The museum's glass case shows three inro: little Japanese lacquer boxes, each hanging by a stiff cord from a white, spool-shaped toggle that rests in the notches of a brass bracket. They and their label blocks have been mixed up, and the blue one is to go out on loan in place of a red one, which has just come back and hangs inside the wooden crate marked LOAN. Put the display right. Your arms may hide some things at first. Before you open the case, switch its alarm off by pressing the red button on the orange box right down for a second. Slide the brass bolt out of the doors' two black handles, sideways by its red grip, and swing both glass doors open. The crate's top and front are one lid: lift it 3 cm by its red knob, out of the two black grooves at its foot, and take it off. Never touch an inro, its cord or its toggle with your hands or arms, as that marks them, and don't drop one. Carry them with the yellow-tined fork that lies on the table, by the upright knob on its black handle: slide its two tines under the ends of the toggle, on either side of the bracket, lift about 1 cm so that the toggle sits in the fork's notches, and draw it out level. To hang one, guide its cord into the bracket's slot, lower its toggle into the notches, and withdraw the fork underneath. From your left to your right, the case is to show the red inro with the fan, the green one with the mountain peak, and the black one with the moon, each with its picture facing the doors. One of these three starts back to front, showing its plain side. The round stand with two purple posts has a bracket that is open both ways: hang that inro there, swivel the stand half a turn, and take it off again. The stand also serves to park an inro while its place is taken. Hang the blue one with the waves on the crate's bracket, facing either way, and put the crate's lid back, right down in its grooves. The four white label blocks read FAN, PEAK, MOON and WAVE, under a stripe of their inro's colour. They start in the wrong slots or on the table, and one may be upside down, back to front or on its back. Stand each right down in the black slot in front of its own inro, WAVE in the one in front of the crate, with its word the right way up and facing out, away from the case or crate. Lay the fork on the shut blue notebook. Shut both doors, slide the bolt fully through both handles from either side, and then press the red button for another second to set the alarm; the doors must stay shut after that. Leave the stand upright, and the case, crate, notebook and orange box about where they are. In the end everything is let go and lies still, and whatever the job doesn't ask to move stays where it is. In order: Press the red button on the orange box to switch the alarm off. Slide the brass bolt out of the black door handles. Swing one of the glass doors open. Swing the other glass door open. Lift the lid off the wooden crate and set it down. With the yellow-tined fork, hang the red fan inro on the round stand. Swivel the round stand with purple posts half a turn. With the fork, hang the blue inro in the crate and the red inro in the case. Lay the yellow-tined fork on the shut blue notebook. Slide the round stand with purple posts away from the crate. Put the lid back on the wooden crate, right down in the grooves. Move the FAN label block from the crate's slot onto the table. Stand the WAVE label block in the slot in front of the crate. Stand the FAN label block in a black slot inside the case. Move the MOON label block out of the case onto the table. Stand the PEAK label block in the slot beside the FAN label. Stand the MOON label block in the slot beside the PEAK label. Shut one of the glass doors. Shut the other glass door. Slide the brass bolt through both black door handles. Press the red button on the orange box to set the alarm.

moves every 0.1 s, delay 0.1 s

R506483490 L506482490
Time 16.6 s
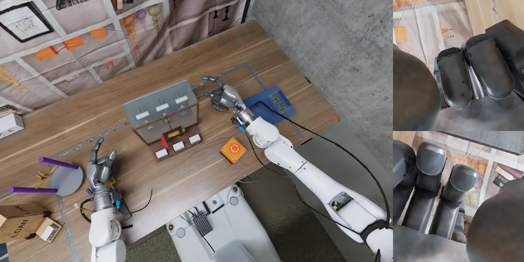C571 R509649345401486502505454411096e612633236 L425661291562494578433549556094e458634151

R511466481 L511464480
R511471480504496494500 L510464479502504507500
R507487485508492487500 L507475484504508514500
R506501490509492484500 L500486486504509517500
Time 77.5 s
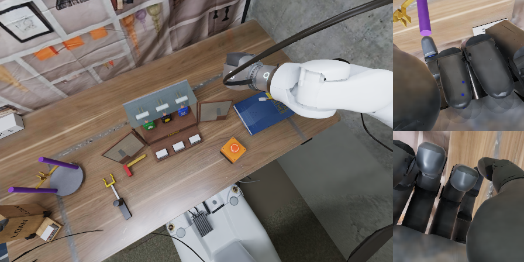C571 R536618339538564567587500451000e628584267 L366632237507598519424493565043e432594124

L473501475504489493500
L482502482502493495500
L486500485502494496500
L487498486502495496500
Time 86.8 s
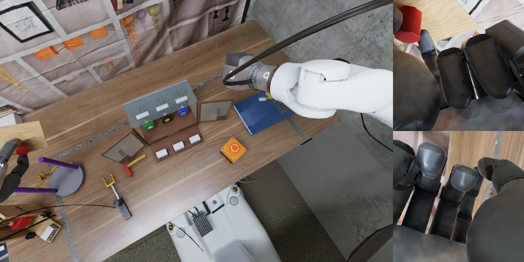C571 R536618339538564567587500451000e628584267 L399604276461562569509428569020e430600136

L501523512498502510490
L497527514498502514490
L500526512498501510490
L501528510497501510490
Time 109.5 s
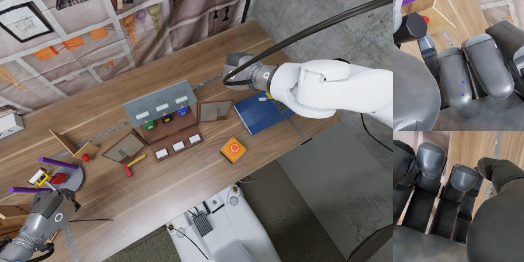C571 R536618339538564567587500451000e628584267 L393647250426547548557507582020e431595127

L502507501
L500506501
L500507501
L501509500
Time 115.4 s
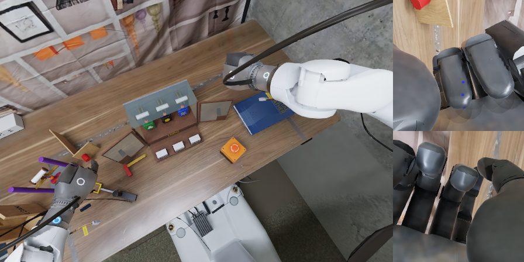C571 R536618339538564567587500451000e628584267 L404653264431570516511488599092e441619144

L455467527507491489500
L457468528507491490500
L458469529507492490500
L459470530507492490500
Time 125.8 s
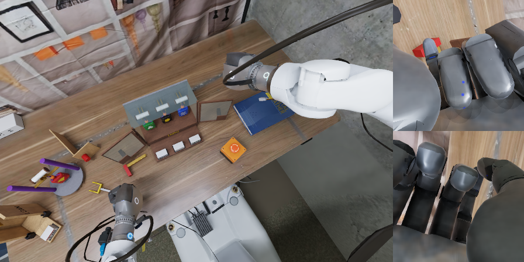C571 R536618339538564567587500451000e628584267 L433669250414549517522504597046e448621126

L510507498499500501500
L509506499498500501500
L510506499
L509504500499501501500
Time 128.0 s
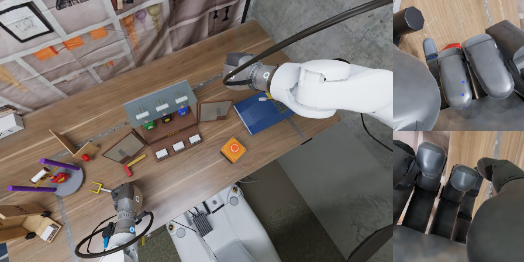C571 R536618339538564567587500451000e628584267 L428680251413547517523508597046e449622128

L491504502
L492504501
L494503501
L496503501501500500489
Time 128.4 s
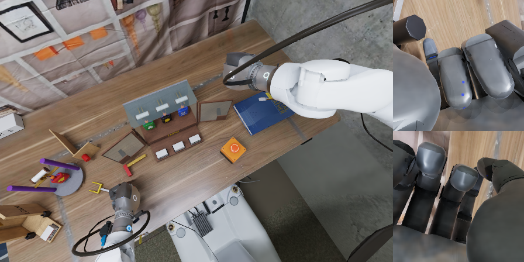C571 R536618339538564567587500451000e628584267 L425681251413547517523508597046e448622128

L499503501501500500489
L501504500500500500486
L502505499499500499491
L501503500500500499472
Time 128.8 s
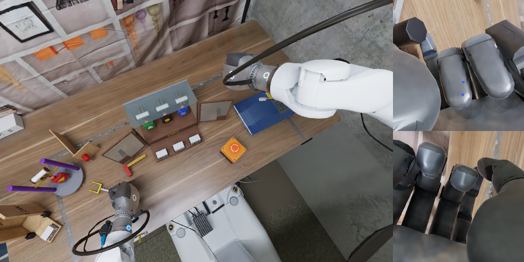C571 R536618339538564567587500451000e628584267 L425682252413547517523507597027e448622128

L500501500500500500477
L501501500500500500483
L501501500500500500483
L500501500500500500483
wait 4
L501486500
L502471499
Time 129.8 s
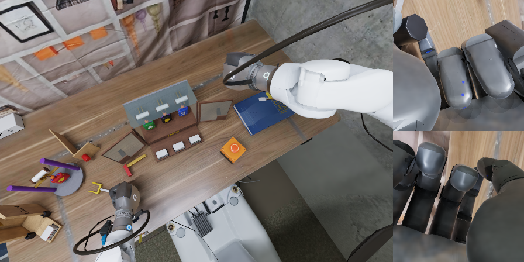C571 R536618339538564567587500451000e628584267 L425683251413547517523508597020e448622128

L513467502501502501490
L523472505502504501490
L530482504501506500490
L532485504501506500490
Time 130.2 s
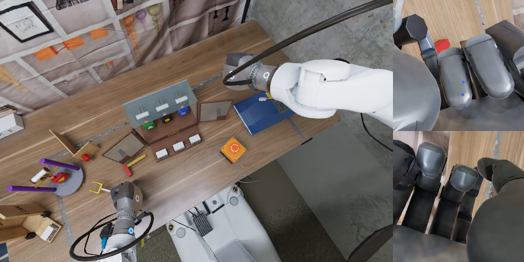C571 R536618339538564567587500451000e628584267 L431673252414547519526508596020e447621128

L535487505501507500490
L539487507501508500490
L526490506500505500490
L525490508500505500490
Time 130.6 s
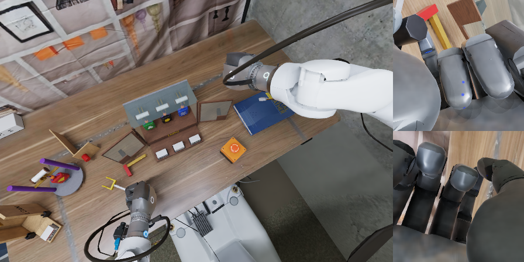C571 R536618339538564567587500451000e628584267 L444670253416547527534508594020e448622130

L529488511501507501490
L537486513501509500490e497502514
L526490509501506500490e497501511
L523490512501506500490
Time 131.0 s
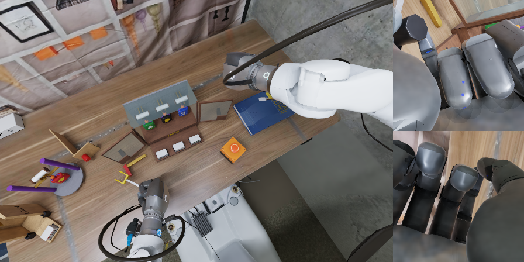C571 R536618339538564567587500451000e628584267 L456667256419548534542508590020e448624134

L527490514501508501490
L534487518501510500490
L524490512501507500490
L522489514501507500490
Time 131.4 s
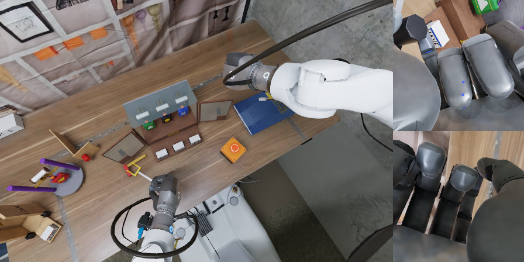C571 R536618339538564567587500451000e628584267 L466664261423548542551508585020e448626141

L525489517501509501490
L531487522501510500490
L521491515500507500490
L520490516500508500490
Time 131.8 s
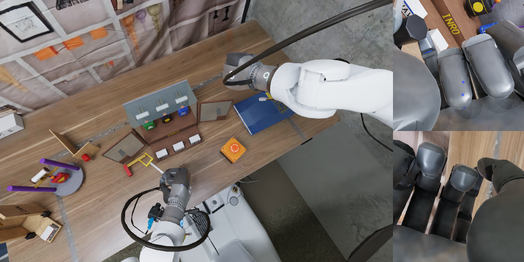C571 R536618339538564567587500451000e628584267 L476661267428547551561507579020e448627149

L522489519501509501490
L528486523501511500490
L520490516500508500490
L518489516501508500490
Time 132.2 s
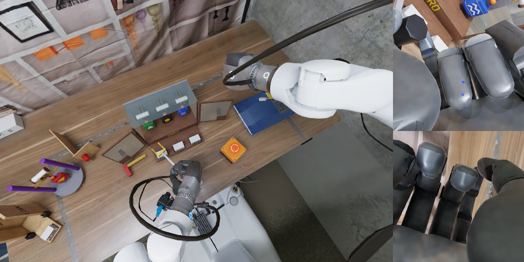C571 R536618339538564567587500451000e628584267 L485657274435547559570507571020e449627159

L523487519501510500490
L528484522501512500490e493486533
L518488516500508501490e491486525
L517487515500509501490
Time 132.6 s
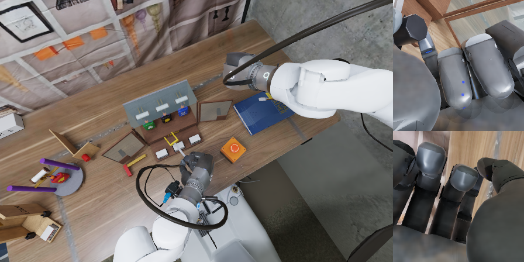C571 R536618339538564567587500451000e628584267 L495653281444547568579507561020e448624169

L522485517500511501490
L528481519501513500490
L519486514501508500490
L509490516501506500490e492481519
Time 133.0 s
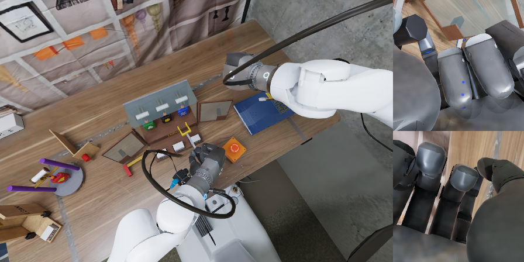C571 R536618339538564567587500451000e628584267 L504648287454547575587507548020e447619179

L505491519501505500490e490478520
L502490520501505501490
L498494517
L496497514
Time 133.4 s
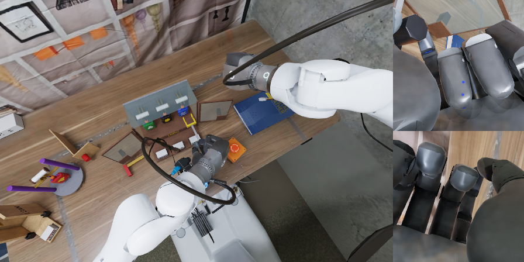C571 R536618339538564567587500451000e628584267 L506645293460547579590507542020e444613185

L494498511
L496498509
L497497509e496491505
L497497509e495490505
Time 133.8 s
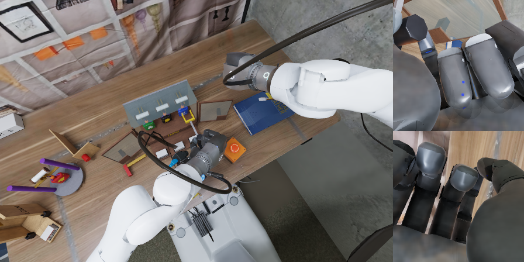C571 R536618339538564567587500451000e628584267 L505645297460547579591507542020e444611188

L495497508
L496498507
L497498505
L499497503
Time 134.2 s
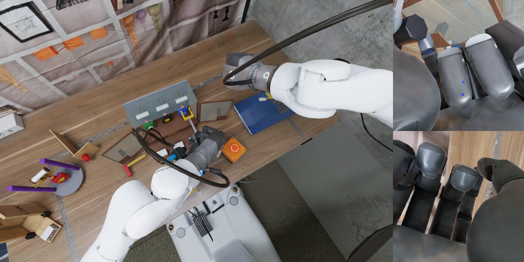C571 R536618339538564567587500451000e628584267 L503646299460547579591507542020e443608189

L500496501
L500496501
L500497501
L500497501
L500497501
L500497501
L500498501
hold
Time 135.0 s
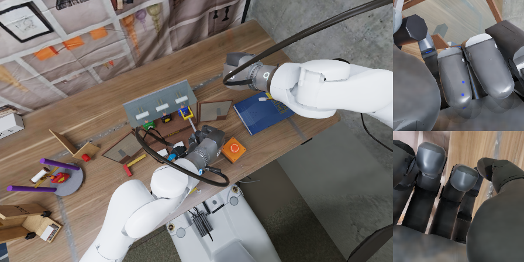C571 R536618339538564567587500451000e628584267 L503645300460547579591507542020e443608190

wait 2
L498499505499500500490
L496498511498500501490
L493499515
L492501515
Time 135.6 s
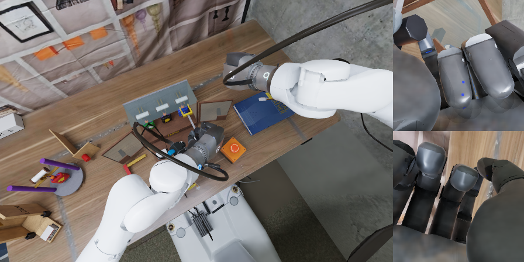C571 R536618339538564567587500451000e628584267 L502644303460547578591508542020e444607192

L492503514
L493502514
L496502509
L497499505
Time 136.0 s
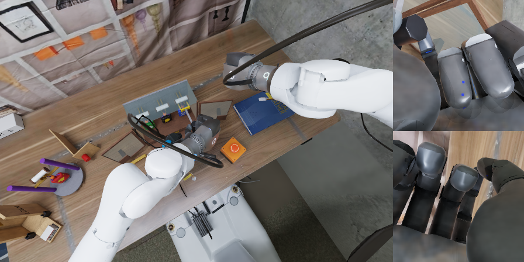C571 R536618339538564567587500451000e628584267 L500644308460548578591508542020e444604195

L499496502
L499492501
L499490500e496490504
L499489501e496489504
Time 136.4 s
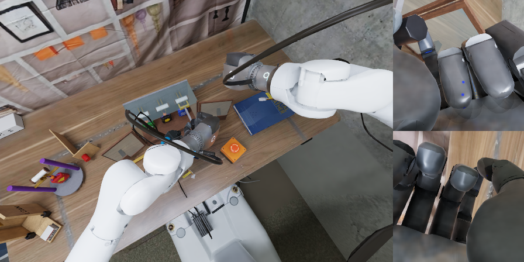C571 R536618339538564567587500451000e628584267 L500642309460548578591508541020e444602196

L498490501
L499495500
hold
hold
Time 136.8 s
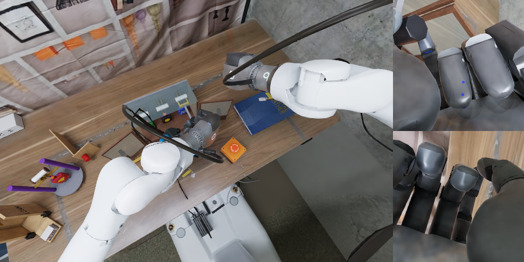C571 R536618339538564567587500451000e628584267 L499638309460548578591508542020e443600197

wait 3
L502500494
L505500488
L508501483
L509502481
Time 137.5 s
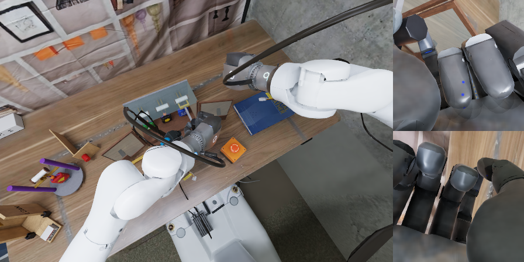C571 R536618339538564567587500451000e628584267 L500638306459548578590509542020e442601196

L512501474
L515501468e493506486
L511501478e494501490
L505498478500502500490
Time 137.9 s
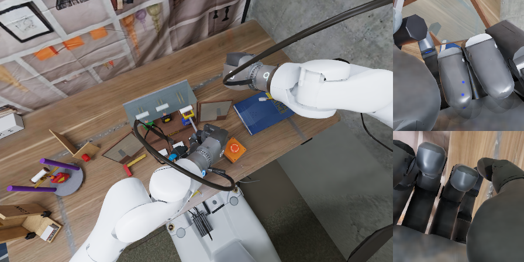C571 R536618339538564567587500451000e628584267 L505638296460548578591509542020e441603191

L501495471
L493489468500502500490
L484485471
L479483477501502500490
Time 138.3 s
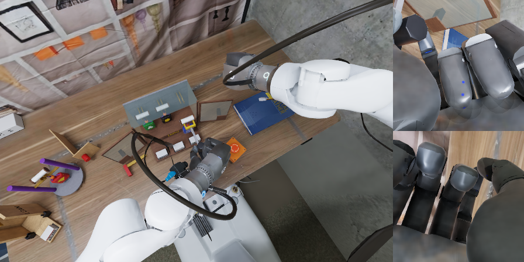C571 R536618339538564567587500451000e628584267 L504635285462549578592509539020e436602185

L479483479
L477484477500502500490
L477484479e481478472
L475484480e482477470
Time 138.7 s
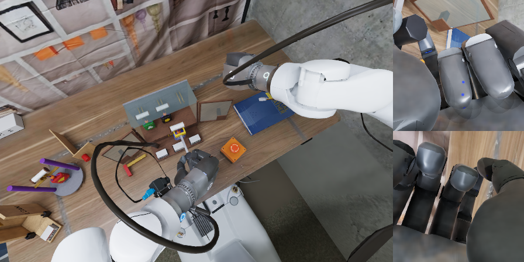C571 R536618339538564567587500451000e628584267 L495629276464549579593508537020e429597174

L474483481
L475484482
L474485483
L472486482
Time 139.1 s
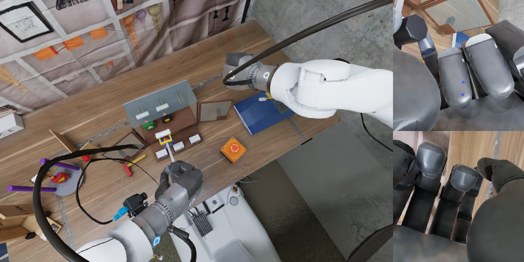C571 R536618339538564567587500451000e628584267 L485623268464549580593509537020e423588162

L472487484
L471488484501498500490
L469488484501497500490
L469490485500497501490
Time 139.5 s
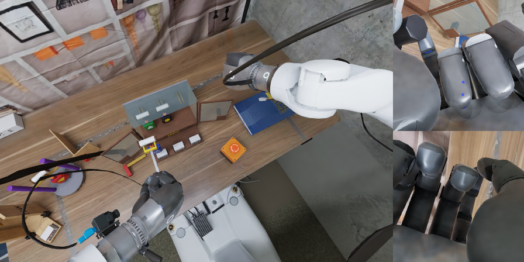C571 R536618339538564567587500451000e628584267 L475618261464549579592508537020e422580148

L468491486500497501490e505482468
L467492485500497500490e509478465
L467492486501496500490
L466493487501495501490
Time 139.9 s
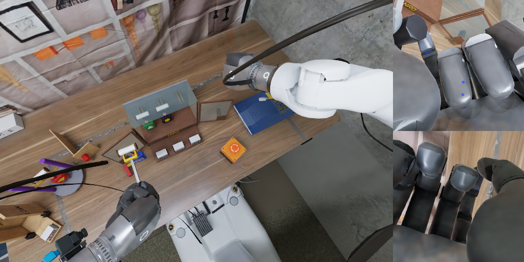C571 R536618339538564567587500451000e628584267 L463615254461549578591508540020e424573135

L466495486500495501490e508528485
L465494486500495500490e505544493
L465494486501494499490
L466495486501494499490
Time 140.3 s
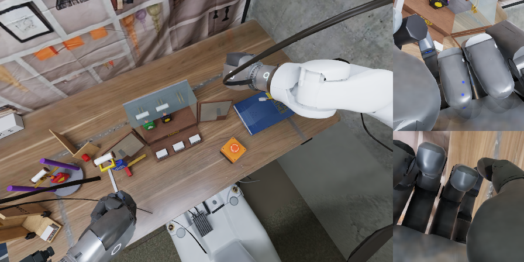C571 R536618339538564567587500451000e628584267 L450613249456548575588510546020e427579129

L468498485501494499490
L468500485501494499490
L467503484500493499490e509507483
L469504485500493499490e508500482
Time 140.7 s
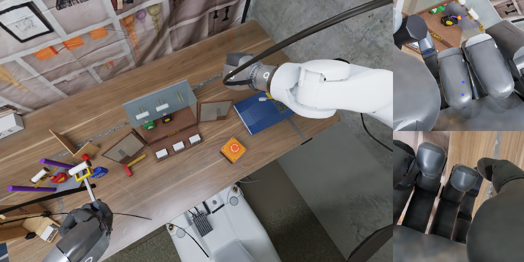C571 R536618339538564567587500451000e628584267 L438613243450548572585509553020e430588125

L468506484500493500490
L468508483500493499490
L470509483500493499490
L471511483500492499490e510499481
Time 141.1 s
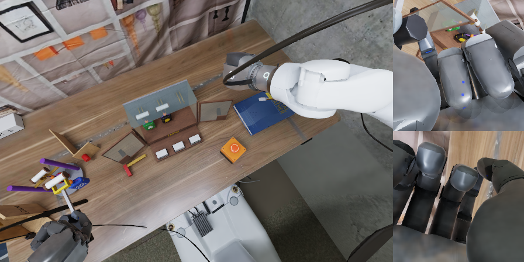C571 R536618339538564567587500451000e628584267 L425615237443548567579509560020e433590119

L471513482500492499490e510496479
L471514482499492500490
L472515482500492499490
L473517481500492499490
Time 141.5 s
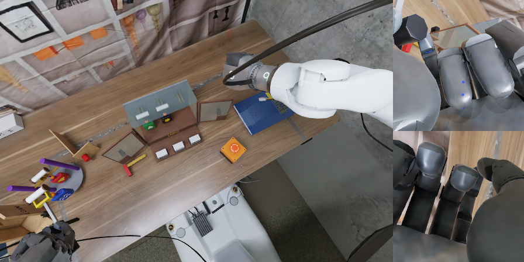C571 R536618339538564567587500451000e628584267 L414620230437548561572509568020e437591113

L474517482500492499490e510500484
L476518482500492499490e510497483
L474520480500491500490
L475521480499492500490
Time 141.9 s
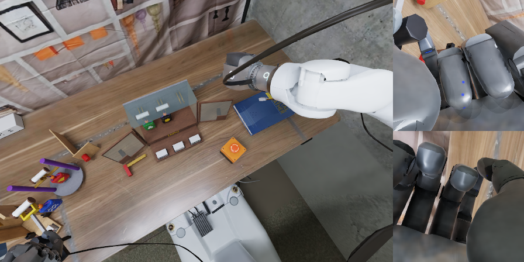C571 R536618339538564567587500451000e628584267 L404626223431548554565508576020e441593107

L477522481499492499490
L477522480500492499490
L478523480500492500490
L481523482500492499490
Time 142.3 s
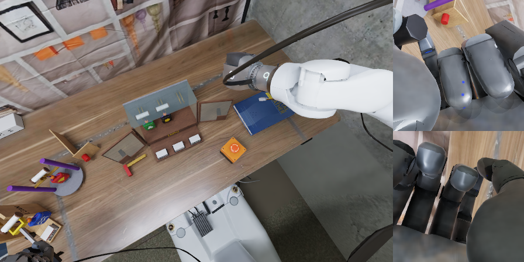C571 R536618339538564567587500451000e628584267 L394634216425548546556509583020e445596103

L484521485500493499490e508502492
L485519486500494499490e506500493
L488516488499495500490
L493510492499496500490
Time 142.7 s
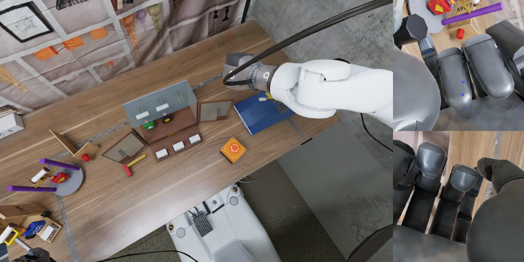C571 R536618339538564567587500451000e628584267 L388641210421548539548508587020e448598101

L493506498
L491505501
L490504502
L491503502
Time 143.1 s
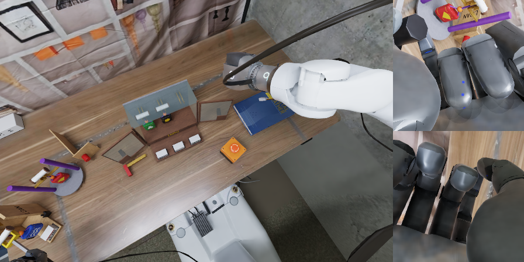C571 R536618339538564567587500451000e628584267 L385643210420548537546509588020e448598101

L493502502
L493502502
L492503502
L494502501
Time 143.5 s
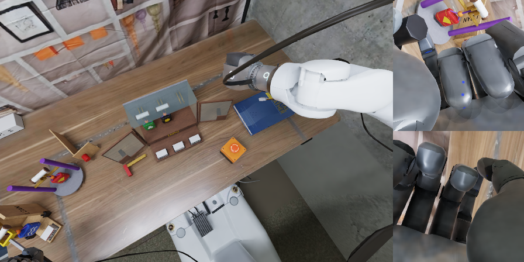C571 R536618339538564567587500451000e628584267 L382643210420548537546509588020e446597103

L497502500
hold
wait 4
L496501504
L492501507501500501490
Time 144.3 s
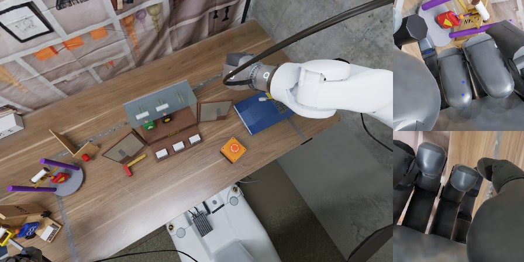C571 R536618339538564567587500451000e628584267 L381644211420548536546509588020e446597103

L489501508
L489502507
L489501506
L488500506
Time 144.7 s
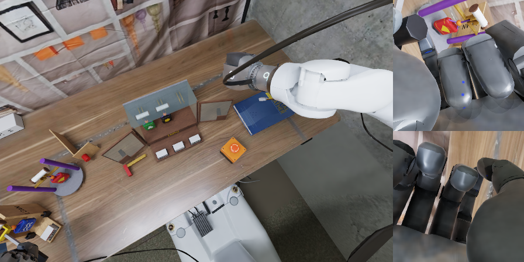C571 R536618339538564567587500451000e628584267 L377644214420547537546508588020e443596106

L488501506
L488502505
L493505503
L497509501
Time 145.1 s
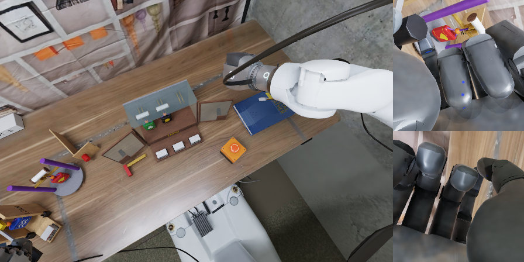C571 R536618339538564567587500451000e628584267 L372644216420547537546508588020e440594109

L500510500
L501510499
L500507499
L500508499
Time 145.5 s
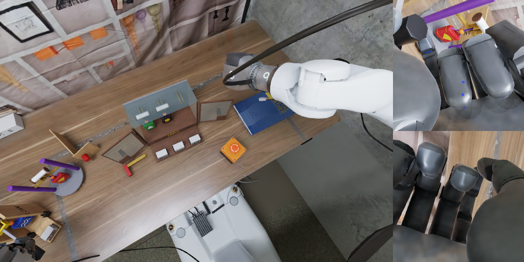C571 R536618339538564567587500451000e628584267 L372647216420547537546509588020e440595109

L500509499
L501508499
L501505500
L500502500
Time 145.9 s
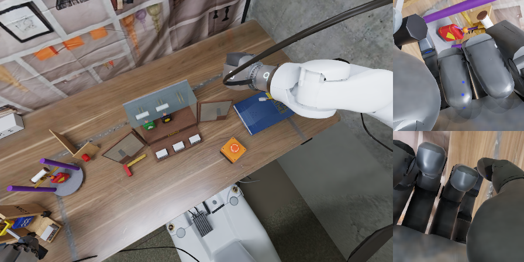C571 R536618339538564567587500451000e628584267 L372650216420547537546509588020e441596109

hold
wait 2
L507501496
L514501492
L522501488
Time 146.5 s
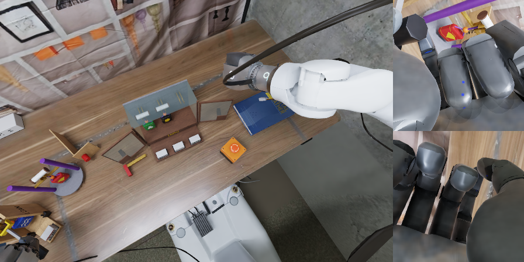C571 R536618339538564567587500451000e628584267 L373650215420547537546508589020e442596108

L525499485
L532498492
L536496500500502500490
L533496505500504500490
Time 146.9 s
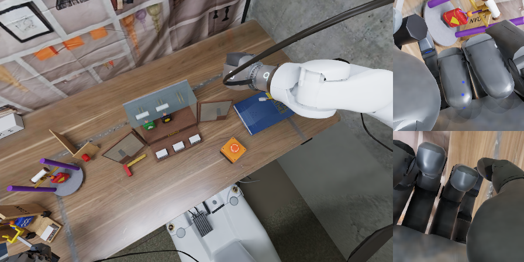C571 R536618339538564567587500451000e628584267 L384650211420547537545508589020e448599102

L531496509500504500490
L532496513500504500490
L536496517500505500490
L526498512500504500490
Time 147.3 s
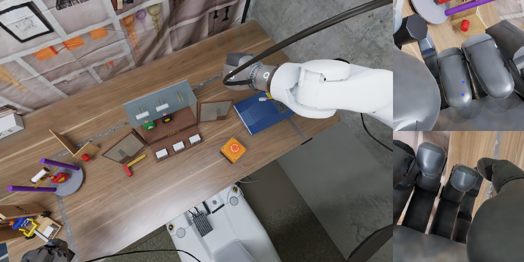C571 R536618339538564567587500451000e628584267 L396649215422547541550508586020e450600100

L526497513500504500490e497497501
L529497516500504500490e496497503
L536497519499505500490
L525499513499504500490
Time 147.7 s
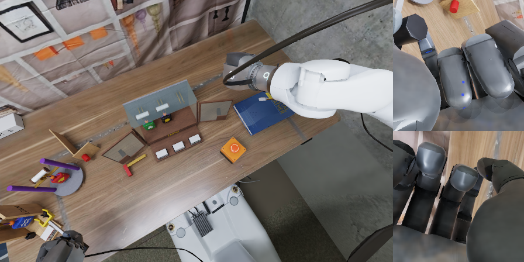C571 R536618339538564567587500451000e628584267 L406647221424547544554508584020e449600101

L525497514500504500490
L528497516500504500490
L536496520500506500490
L525498514500505500490
